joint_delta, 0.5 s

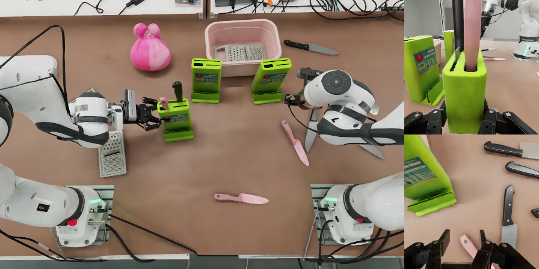R joints 25 -12 0 -161 -33 159 70, 380 -356 133, 27 -7 -96, -26 -97 0, 50. L joints -14 9 -9 -154 -116 120 164, 348 179 134, 14 -93 -34, -99 -15 0, 49. Camera -45 29 1035, 32 1 -95, -1 -100 -1

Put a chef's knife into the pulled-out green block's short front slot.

R502538390503648509283499 L500500500500500500500460
